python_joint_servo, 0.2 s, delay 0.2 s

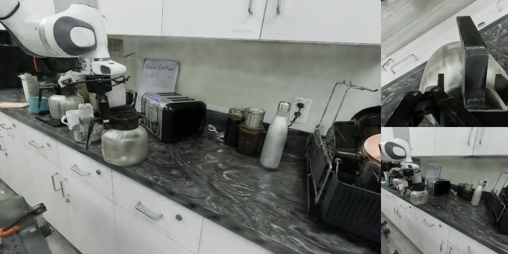R joints 17 -15 2 -148 -4 137 41, 423 131 139, 8 -3 -100, 37 93 0, 67. Camera 128 -471 379, 74 58 -35, 64 -76 9
arm.servo_j([0.290, -0.258, 0.031, -2.577, -0.065, 2.391, 0.721])
arm.gripper.move(0.067)

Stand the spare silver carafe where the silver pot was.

arm.servo_j([0.295, -0.395, 0.034, -2.516, -0.050, 2.194, 0.706])
arm.gripper.move(0.073)
